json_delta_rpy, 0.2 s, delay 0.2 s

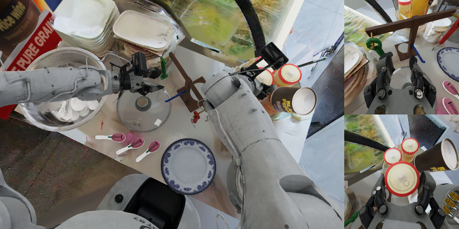R 640 -93 253, 73 -35 -59, -43 -90 1, 88. L 505 215 168, 62 -72 -32, -76 -65 -2, 41. Camera 240 13 891, 23 13 -96, 49 -87 0

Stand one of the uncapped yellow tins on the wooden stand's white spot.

{"right": {"position": {"x": -9.4, "y": 18.2, "z": 2.3}, "rotation": {"roll": 0.2, "pitch": 0.1, "yaw": 7.9}, "grip": 0.40}, "left": {"position": {"x": 14.8, "y": 17.5, "z": -4.7}, "rotation": {"roll": 1.8, "pitch": 1.9, "yaw": -7.9}, "grip": 0.35}}
